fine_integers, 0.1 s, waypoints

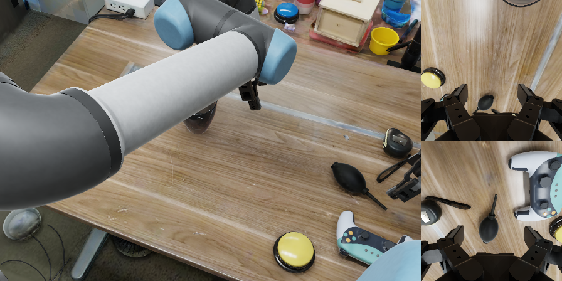R 565 -222 146, 11 24 -97, -95 32 -3, 85. L 628 99 204, -6 -32 -94, 99 11 -10, 70. Camera 34 -19 870, 54 20 -81, 35 -94 0
56461,-22230,14631,-16959,23597,1929,8476,62767,9862,20402,19384,22113,-4305,7000

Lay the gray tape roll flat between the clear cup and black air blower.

56484,-22290,14686,-16808,23581,2030,8459,60616,23404,17472,17038,24384,-3539,6956
